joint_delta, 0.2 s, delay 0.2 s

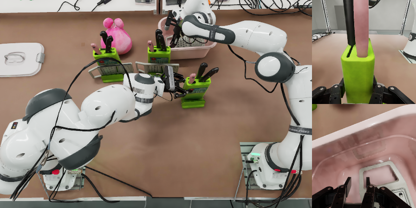R joints 8 71 44 -54 -27 121 -37, 670 -66 58, -8 31 -95, 95 -25 -16, 33. L joints 89 -41 -143 -114 -142 127 140, 352 -141 136, 8 -94 -34, -100 -7 -2, 49. Camera -45 29 1035, 32 1 -95, -1 -100 -1

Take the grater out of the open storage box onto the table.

R511510495516495495496499 L502500498500502498494460
